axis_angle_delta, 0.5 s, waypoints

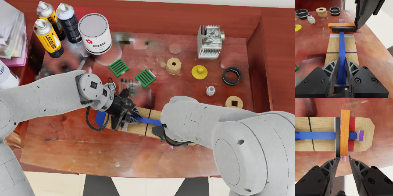R 319 -87 59, 0 1 -100, -15 -99 -1, 30. L 397 32 44, -10 -65 -75, -99 15 0, 18. Camera 103 -12 972, 38 2 -93, 6 -100 0

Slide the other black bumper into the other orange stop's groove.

right position: 0.8 -0.2 0.0; rotation: -0.47 -0.73 -0.50 0.5; gripper: 3.0
left position: 0.0 0.1 0.0; rotation: -0.03 -0.04 1.00 0.2; gripper: 0.0
